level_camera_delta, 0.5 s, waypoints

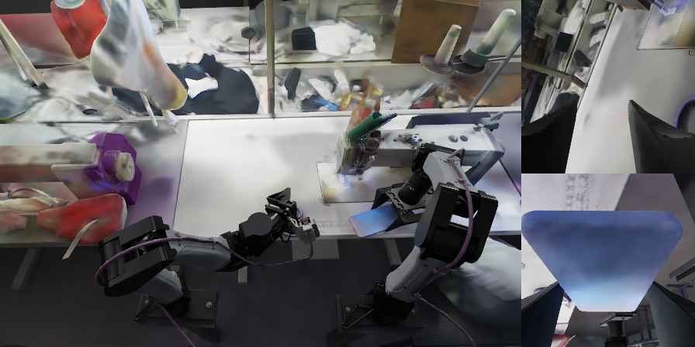R 349 802 395, -17 98 -14, 30 -8 -95, 76. L 71 720 418, 68 8 73, 35 84 -42, 46. Camera 889, -2 82 57, 100 2 0

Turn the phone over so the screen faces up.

R492480510509499505481 L575540470535533520499
